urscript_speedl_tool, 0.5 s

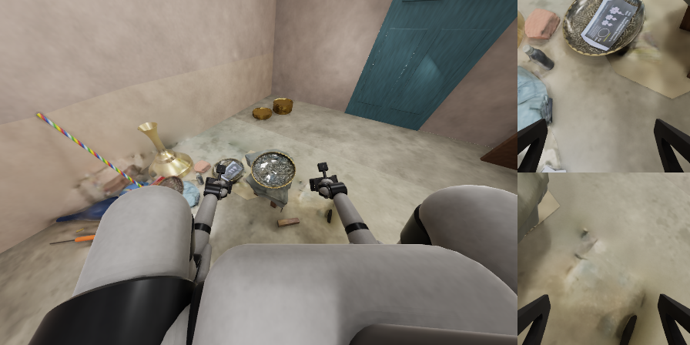R 344 620 527, 14 65 75, 97 -23 1, 89. L -218 632 521, -13 68 72, 97 23 -4, 89. Base. Camera 923, 0 72 69, 100 0 0

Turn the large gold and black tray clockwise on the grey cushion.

speedl(in_tool([0.000, 0.000, 0.000, 0.00, 0.00, 0.00]), a=5) # right
rq_move(2) # right
speedl(in_tool([0.000, 0.000, 0.000, 0.00, 0.00, 0.00]), a=5) # left
rq_move(3) # left
set_base([0.048, -0.014, 0.042])
